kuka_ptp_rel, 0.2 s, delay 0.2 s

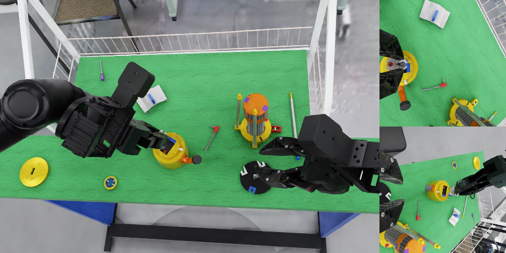R joints -51 -92 76 -123 -54 10 37, 377 -204 194, 22 73 -64, 96 -28 1, 27. L joints -58 32 -68 -101 124 60 67, 446 22 129, 32 -22 -92, -53 -85 1, 16. Camera 160 -200 874, 38 19 -91, 10 -98 -16

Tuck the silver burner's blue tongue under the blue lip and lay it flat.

R: GRIP(27.6)
L: PTP_REL {A1 0.88, A2 -0.11, A3 -0.18, A4 -0.66, A5 -0.66, A6 -1.33, A7 0.70}
L: GRIP(0.0)
